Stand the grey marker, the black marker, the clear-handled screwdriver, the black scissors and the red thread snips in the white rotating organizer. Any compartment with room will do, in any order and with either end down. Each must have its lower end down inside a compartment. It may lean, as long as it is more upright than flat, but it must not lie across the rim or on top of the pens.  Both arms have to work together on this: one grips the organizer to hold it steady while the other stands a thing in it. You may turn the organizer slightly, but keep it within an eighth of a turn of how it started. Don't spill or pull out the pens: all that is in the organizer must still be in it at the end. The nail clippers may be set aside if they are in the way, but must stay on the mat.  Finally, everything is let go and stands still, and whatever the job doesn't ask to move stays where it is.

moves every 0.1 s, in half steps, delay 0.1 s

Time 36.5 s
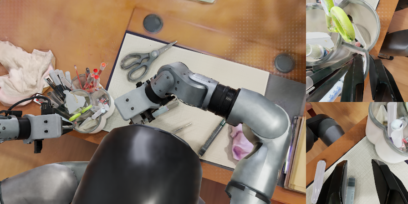C580 R483651264445575462448504585028e547602258 L449656260560580505506502400007e418590221

R505564479527498435500e407442519
R538568493538500429500e405444507
R564560511544500429500e411450496
R580546526546498432500e424460489
R576530534542498445500e440474488
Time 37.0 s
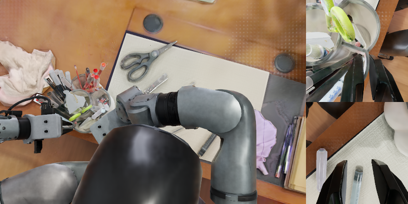C580 R485662261489598483445508583028e526589262 L449656260560580505506502400007e418590221

R560516531529500464500e464484490
R538508522517502481500e485492495
R520504514507502491500
R512504510505502496500
R510502511
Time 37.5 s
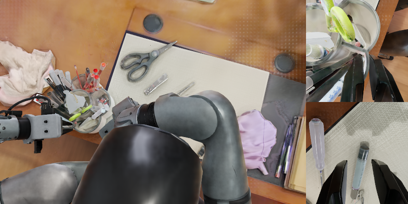C580 R493664264508600498445506583028e519586260 L449656260560580505506502400007e418590221

R510502511
R510502509
R507502508
R505500507
R501500504
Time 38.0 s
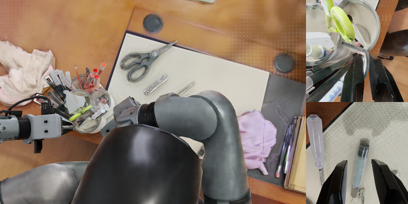C580 R494664264509600499446506584028e519586260 L449656260560580505506502400007e418590221

hold
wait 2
R499512504500504500500e499512503
R500538511503514501500e501540508
R501560515507522502500e499564509
R504554516511518500500e498558507
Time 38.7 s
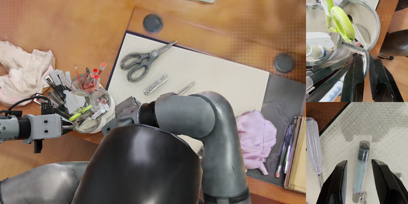C580 R494667265509600498449506586028e519589261 L449656260560580505506502400007e418590221

R504528516508510499500e499530503
R502508512506502498500
R499502504
R498500501
hold
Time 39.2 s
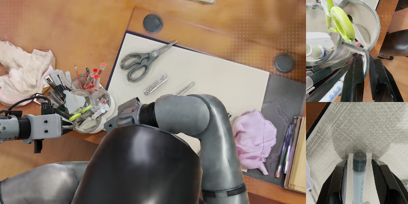C580 R495674267509600501457503590028e519596261 L449656260560580505506502400007e418590221

hold
hold
hold
hold
R499500498501500502473
